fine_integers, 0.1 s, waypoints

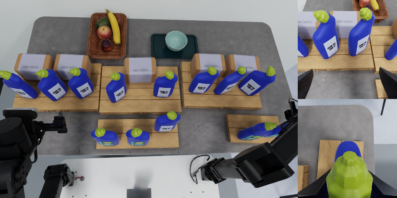R 160 -615 188, 5 -45 -89, -100 1 -6, 37. L 197 300 293, 78 -1 -62, -1 -100 -1, 87. Camera -7 8 932, 37 -7 -93, -4 -100 6
15965,-61546,18754,19544,-20114,5237,3714,19741,30029,29341,28284,-226,13659,8698

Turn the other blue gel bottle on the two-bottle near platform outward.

15158,-63208,19888,18326,-19830,5475,0,19810,30102,29413,28300,-110,13715,8770
